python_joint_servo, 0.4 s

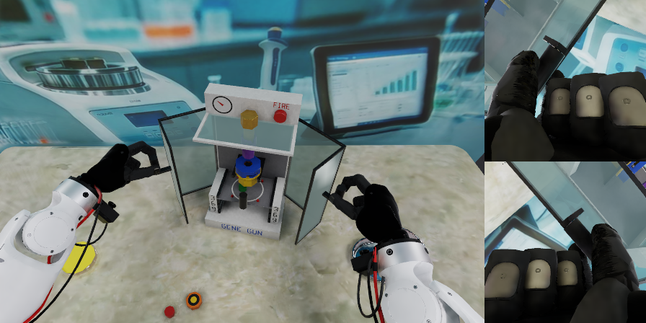R joints -107 -48 74 -114 -13 11 -26, 468 -219 221, 66 72 -21, -73 68 0, 15, tips -32 -113 210, -32 -150 208, -15 -109 143, -2 -110 132, 8 -111 124. L joints 83 -60 -82 -85 22 -17 -9, 556 182 218, 30 -93 -20, 95 30 0, 16, tips -21 115 208, -22 151 206, -10 112 139, 3 112 130, 13 114 120. Camera 74 -14 715, 70 0 -72, -1 -100 0
right.servo_j([-1.871, -0.838, 1.295, -1.985, -0.231, 0.190, -0.457])
right.gripper.move(0.015)
right.move_thumb(-0.032, -0.113, 0.210)
right.move_index(-0.032, -0.150, 0.208)
right.move_middle(-0.015, -0.109, 0.143)
right.move_ring(-0.002, -0.110, 0.132)
right.move_little(0.008, -0.111, 0.124)
left.servo_j([1.456, -1.045, -1.430, -1.490, 0.376, -0.302, -0.163])
left.gripper.move(0.016)
left.move_thumb(-0.021, 0.115, 0.208)
left.move_index(-0.022, 0.151, 0.206)
left.move_middle(-0.010, 0.112, 0.139)
left.move_ring(0.003, 0.112, 0.130)
left.move_little(0.013, 0.114, 0.120)

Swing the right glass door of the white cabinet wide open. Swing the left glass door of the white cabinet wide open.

right.servo_j([-1.754, -0.716, 1.352, -1.834, -0.134, 0.040, -0.271])
right.gripper.move(0.000)
left.servo_j([1.183, -1.025, -1.360, -1.173, 0.352, -0.482, -0.300])
left.gripper.move(0.000)
